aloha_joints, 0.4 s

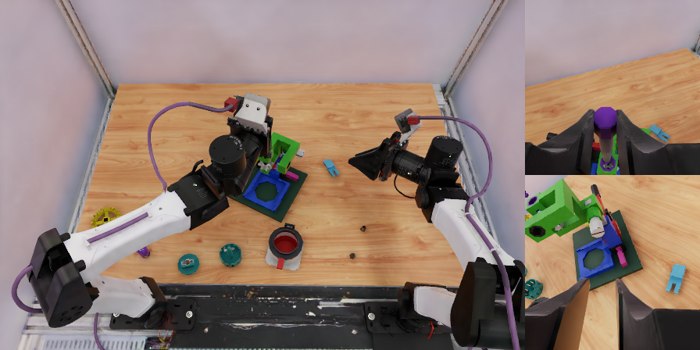R joints -4 68 38 14 -55 10, 324 -184 216, 61 78 -17, 68 -62 -40, 27. L joints -51 74 60 16 -31 2, 333 34 348, 94 -34 2, -34 -94 -2, 21. Camera -172 22 954, 52 2 -86, 1 -100 -2
[-0.892, 1.297, 1.043, 0.277, -0.544, 0.040, 0.24, -0.069, 1.194, 0.659, 0.242, -0.953, 0.172, 0.31]

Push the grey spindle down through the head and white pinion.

[-0.892, 1.299, 1.014, 0.309, -0.543, 0.034, 0.08, -0.069, 1.194, 0.659, 0.242, -0.953, 0.172, 0.32]
